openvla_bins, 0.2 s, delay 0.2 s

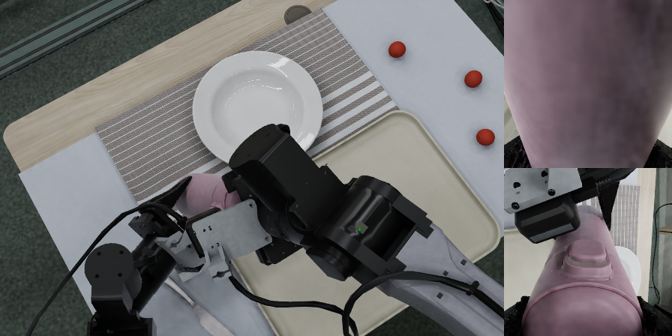R -7 41 763, -41 -4 91, -40 -89 -21, 65. L -71 44 890, 54 -71 45, 66 69 31, 65. Camera 956, 0 -36 -93

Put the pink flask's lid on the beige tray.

132 129 120 127 128 129 64 128 128 128 129 129 128 64
